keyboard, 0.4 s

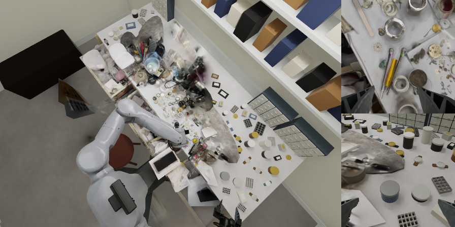R 325 983 -242, 42 54 73, 88 -4 -48, 82. L 52 1090 183, 2 96 29, 99 -6 15, 44. Camera 1187, 0 96 28, 100 0 0

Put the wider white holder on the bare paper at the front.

L> d13 f14 s27 k3 q12 j1 x1
